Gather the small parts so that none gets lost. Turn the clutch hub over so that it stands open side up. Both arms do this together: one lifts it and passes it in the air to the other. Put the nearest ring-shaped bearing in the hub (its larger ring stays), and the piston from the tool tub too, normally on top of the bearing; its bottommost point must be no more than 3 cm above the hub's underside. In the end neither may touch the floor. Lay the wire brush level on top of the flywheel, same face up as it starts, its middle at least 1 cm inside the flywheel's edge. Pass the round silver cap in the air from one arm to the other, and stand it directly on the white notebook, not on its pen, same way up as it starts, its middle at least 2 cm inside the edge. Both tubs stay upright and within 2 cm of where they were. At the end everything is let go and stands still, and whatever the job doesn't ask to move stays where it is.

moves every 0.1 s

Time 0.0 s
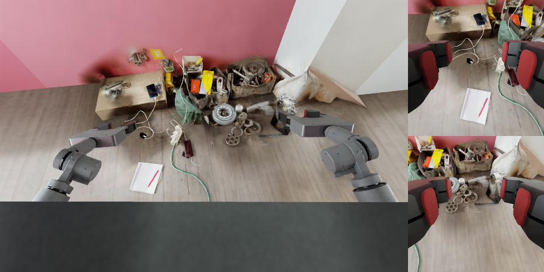C559 R609687389503566575600497499106e615631240 L396710387497569572600500504106e394633238 E500560

B500495502
R501503498 L496503497 B500490501
R501504498 L495503497 B500485501
R501503498 L497502498 B500481501
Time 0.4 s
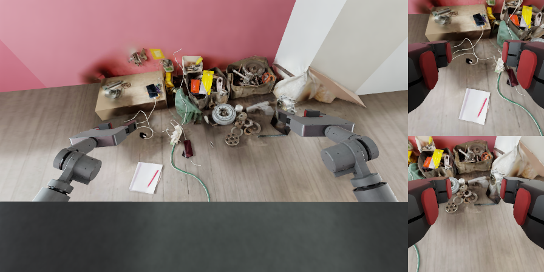C560 R608685390503566575600497499106e614630241 L395708389497569573600500504106e393632239 E500560

R501501499 L498502498 B500478500
L498502498 B500477500
L497502498 B500477500
L497502498 B500477500
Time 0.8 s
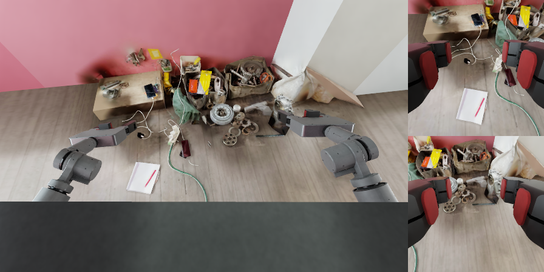C559 R606685393503566575600497499106e612629243 L393707392497569573600500504106e391631242 E500560

L497502499 B500477500
L498502499 B500477500
B500477500
B500477500
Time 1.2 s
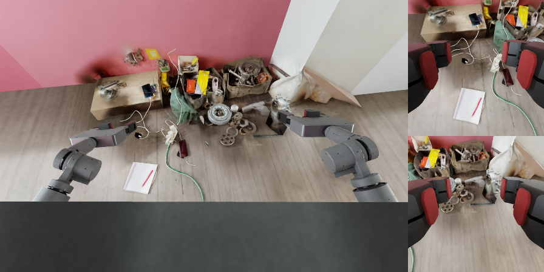C559 R607685389503566575600497499106e613629240 L394707389498569573600500503106e392631239 E500560

B500477500
B500477500
B500477500
B500477500
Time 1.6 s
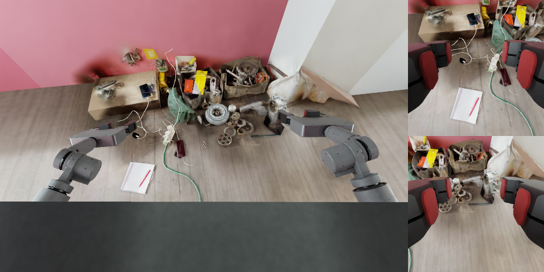C559 R612686394503566575600497498106e617630245 L398708394498569573600500503106e396632245 E500560

B500477500
B500478500
B500478500
B500478500
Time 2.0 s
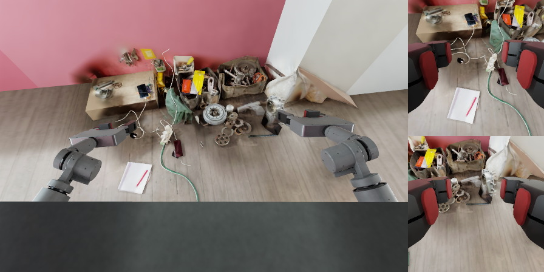C560 R608688388503566575600497499106e614632239 L394710387497569573600500504106e393634237 E500560

B500477501
B500477500
B500477500
B500477500
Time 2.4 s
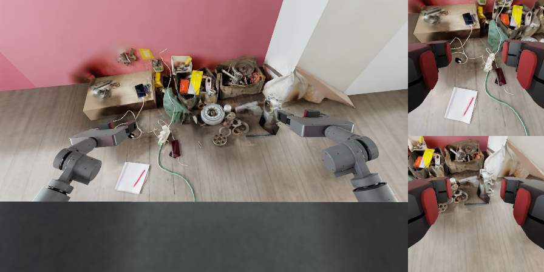C560 R605687390503566575600497499106e611631241 L392709388497569573600500504106e390633239 E500560

B500477500
B500477500
B500477501
B500477501
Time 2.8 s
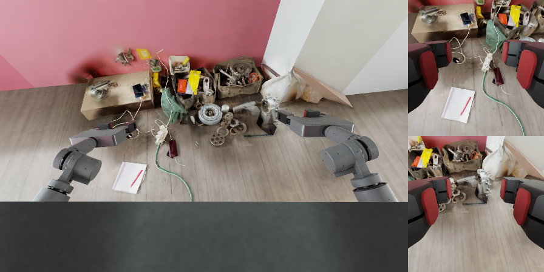C559 R608686390503566575600497499106e614630241 L395708389497569573600500504106e393632239 E500560

B500477500
B500477500
B500477500
B500477500
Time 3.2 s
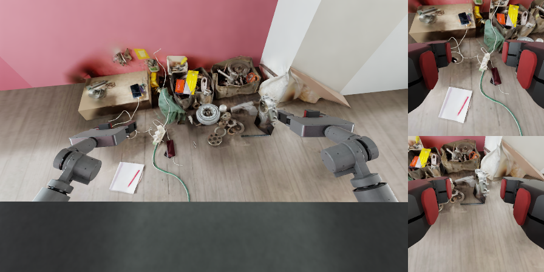C559 R608685390504566575600497498106e612629241 L395707392498569573600500503106e391631243 E500560

B500477500
B500477500
B500477500
B500477500
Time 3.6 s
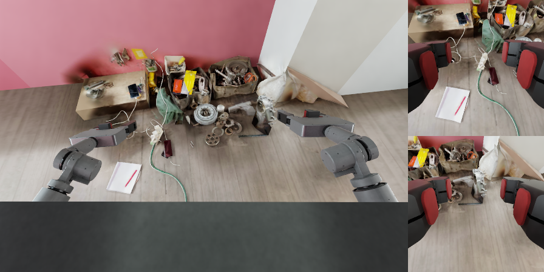C559 R610687389503566575600497499106e617631240 L397709387497569573600500504106e396633237 E500560

B500477500
B500477500
B500477500
B500477500
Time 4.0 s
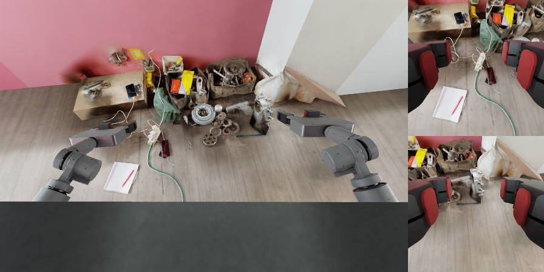C559 R600689389503566575600497499106e606633240 L387711388497569573600500504106e385635239 E500560

B500477500
B500477501
B500478501
B500478500
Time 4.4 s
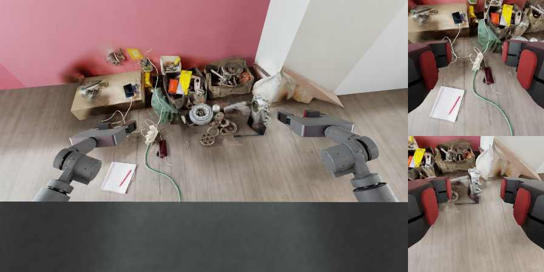C559 R606687391503566575600497498106e611631242 L393709391498569573600500503106e390633242 E500560

B500478500
B500477500
B500477500
B500477500
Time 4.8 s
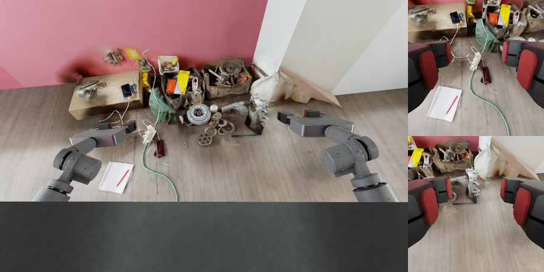C560 R606683384503566575600497499106e612628235 L393706384497569573600500504106e391629234 E500560

B500477500
B500477500
B500477500
B500477500
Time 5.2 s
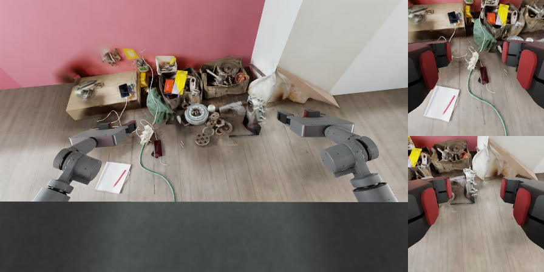C560 R602686391503566575600497499106e607630242 L388709390497569573600500504106e386632240 E500560

B500477500
B500477500
B500477501
B500477501
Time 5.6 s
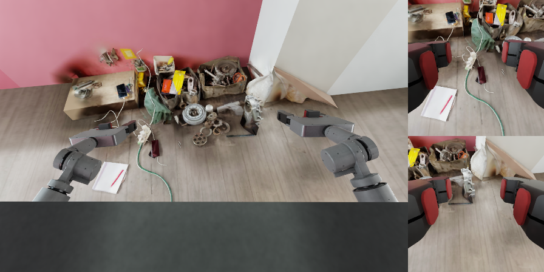C559 R612686391503566575600497499106e618630242 L399708389497569573600500504106e397632240 E500560

B500477500
B500477500
B500477500
B500477500
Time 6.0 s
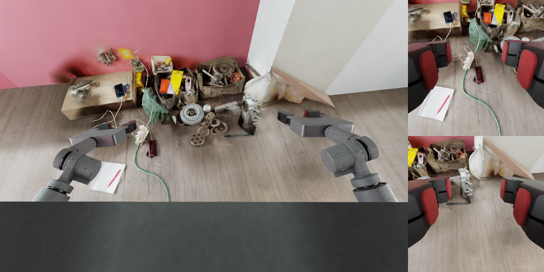C558 R611684396503566575600497499106e616629247 L397707396497569573600500504106e395630246 E500560

B500477500
B500477500
B500477500
B500477500
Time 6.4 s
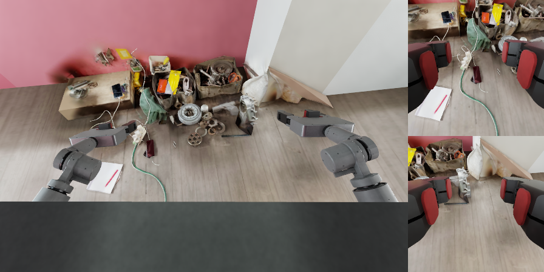C559 R606685392503566575600497499106e612629243 L393707391497569573600500504106e391631241 E500560

B505482502
B510488503
B515492504
B519496504
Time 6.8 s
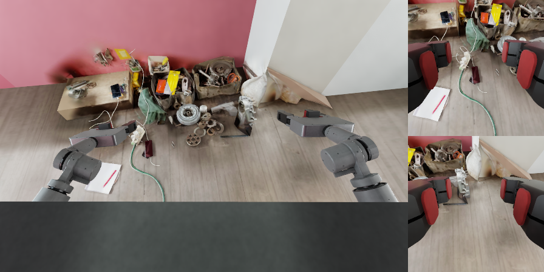C560 R606687389503566575600497499106e612632240 L393710389497569573600500504106e391633239 E500560

B521496505
B521497505
B521497505
B521497505
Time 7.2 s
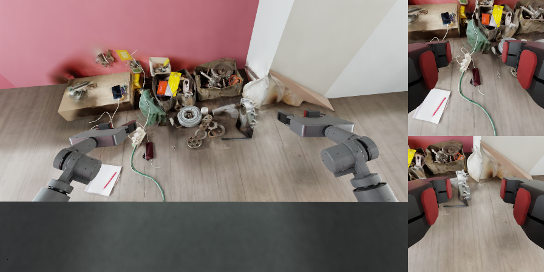C560 R607690386503566575600497499106e612635237 L393713386498569573600500503106e391636237 E500560

B520497505
B520497505
B520497505
B520497505
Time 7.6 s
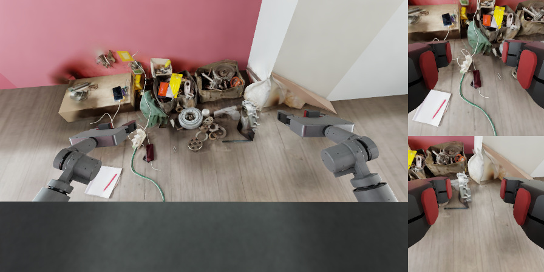C559 R606687391503566575600497499106e611631242 L392709390497569573600500504106e390633240 E500560

B521497505
B521497505
B521497505
B521498505
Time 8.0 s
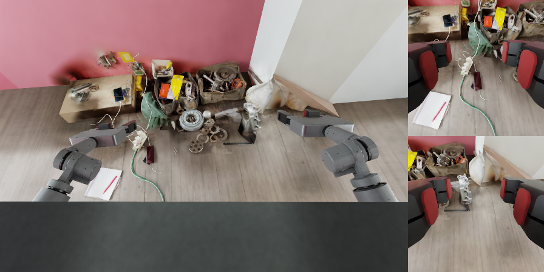C560 R611687390504566575600497498106e615631241 L397709390498569573600500503106e394633241 E500560

B520498505
B520498505
B520498505
B520498505
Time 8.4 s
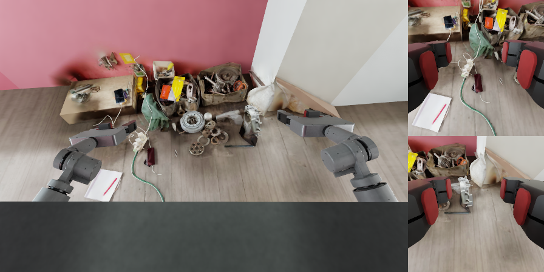C560 R602687393504566575600497498106e607631244 L389709393498569573600500503106e386633244 E500560

B521499505
B521499505
B521499505
B521499505
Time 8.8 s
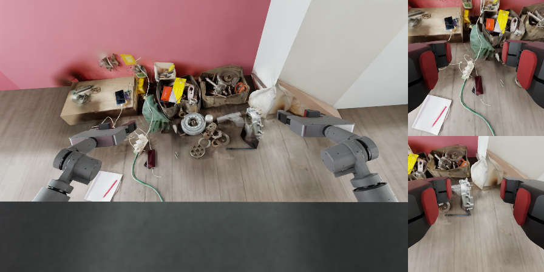C559 R608685390503566575600497498106e613629241 L394707390498569573600500503106e392631240 E500560

B520500505
B520500505
B520500505
B521500505
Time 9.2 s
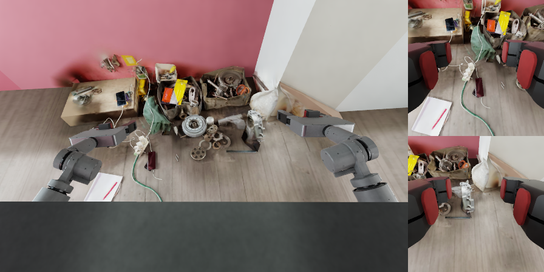C560 R610690391503566575600497499106e616634242 L397712390497569573600500504106e395636241 E500560

B521501505
B521501505
B521501505
B520502505
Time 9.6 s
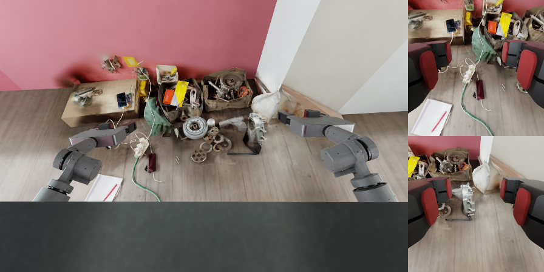C559 R609686386503566575600497499106e615630237 L396708386498569573600500504106e394632237 E500560

B520502505
B520502505
B521503505
B521503505
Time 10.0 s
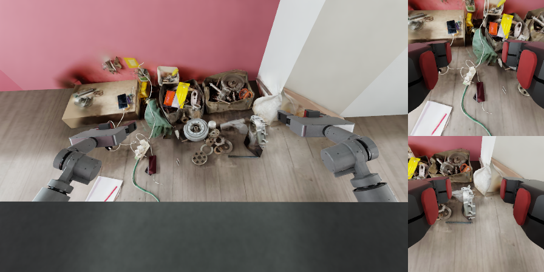C559 R608686390503566575600497499106e614630241 L395708388497569573600500504106e393632239 E500560

B521503505
B521504505
B521504505
B521504505
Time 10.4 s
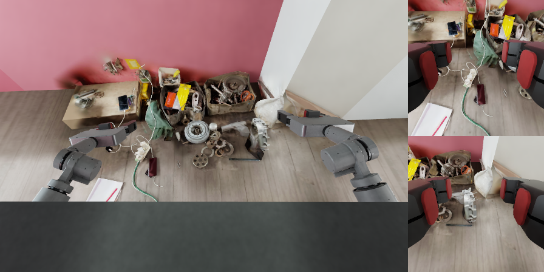C559 R607683395502566575600497500106e615627247 L394705392496569573600500505106e394629242 E500560

B521504505
B521504505
B521504505
B521504505
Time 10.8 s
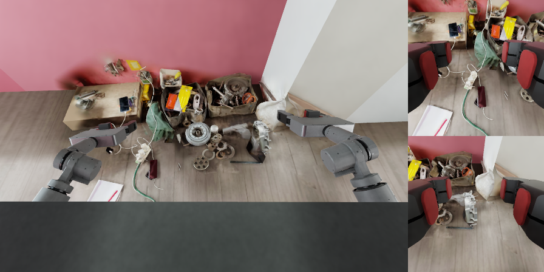C560 R610688389504566575600497498106e615633240 L397711390498569573600500503106e394634240 E500560

B521504505
B521504505
B521504505
B521504505
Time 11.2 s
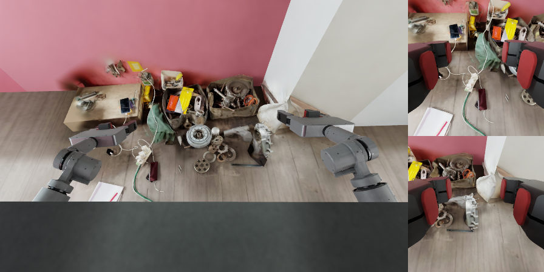C560 R604688390503566575600497499106e609632241 L391710389497569573600500504106e388634240 E500560

B521504505
B521504505
B521504505
B521504505
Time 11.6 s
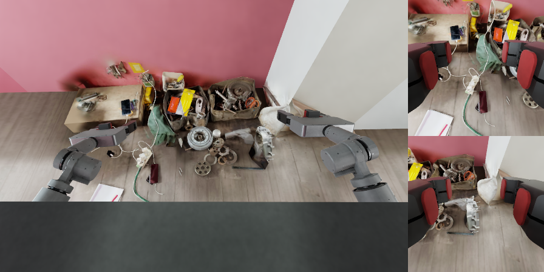C560 R605686392503566575600497499106e611630243 L392709390497569573600500504106e390632241 E500560

B521504505
B521504505
B521504505
B521504505
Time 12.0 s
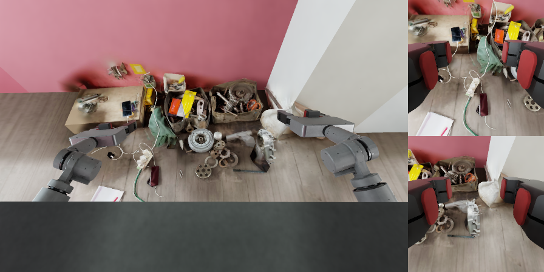C560 R610686391503566575600497499106e616630242 L397708389497569573600500504106e395632240 E500560

B521504505
B521504505
B521504505
B521504505
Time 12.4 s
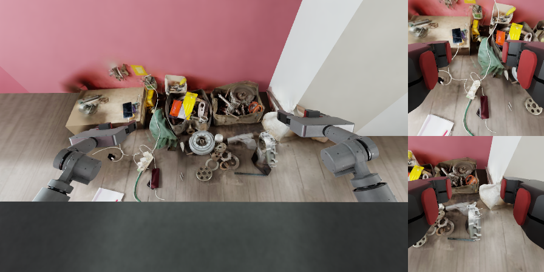C559 R604688392503566575600497499106e611632243 L391710390497569573600500504106e390634241 E500560

B521504505
B521503505
B521503505
B521503505
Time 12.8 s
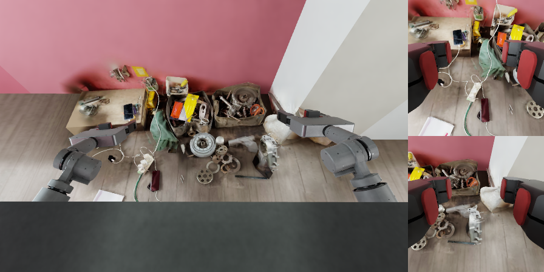C559 R604688394503566575600497499106e610632245 L391710393497569573600500504106e389634243 E500560

B521504505
B521504505
B521504505
B521504505
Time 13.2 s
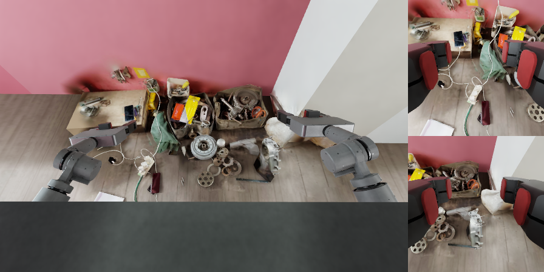C560 R603685388503566575600497498106e608629239 L390707388498569573600500503106e387631238 E500560

B521504505
B521504505
B521504505
B521504505
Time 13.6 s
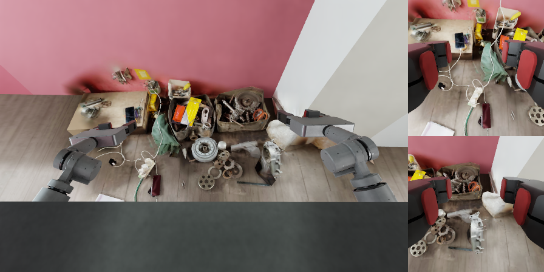C559 R606682388502566575600497500106e613626240 L392704385496569573600500505106e392628236 E500560

B521504505
B521504505
B521504505
B521504505
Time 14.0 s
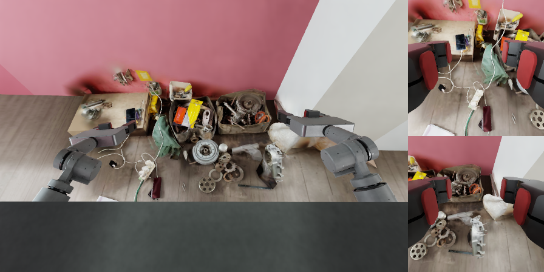C559 R604687392503566575600497498106e609631243 L391709392498569573600500503106e388633243 E500560

B521504505
B521504505
B521503505
B521503505
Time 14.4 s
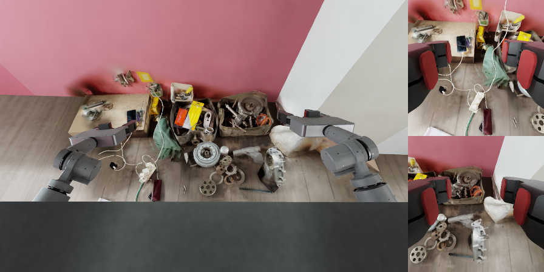C559 R607686389503566575600497498106e612630240 L394708389498569573600500503106e391632240 E500560

B522503505
B522504505
B522504505
B521504505
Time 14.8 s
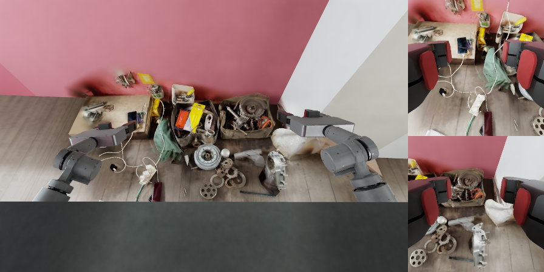C559 R607687395503566575600497499106e613631245 L394709393497569573600500504106e392633244 E500560

B521504505
B521504505
B521504505
B521504505
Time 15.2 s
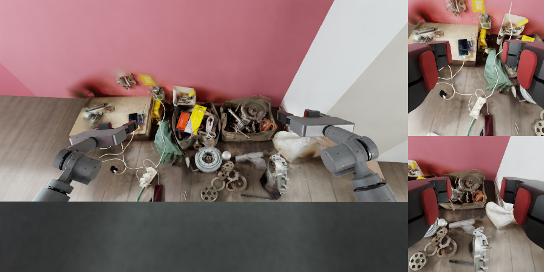C559 R608687393503566575600497499106e614631244 L395709392497569573600500504106e393633242 E500560

B521504505
B521503505
B521503505
B522503505
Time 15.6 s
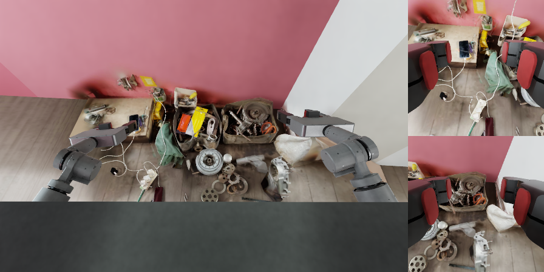C560 R606687391504566575600497498106e611632242 L393710391498569573600500503106e390633241 E500560

B522504505
B522504505
B521504505
B521504505
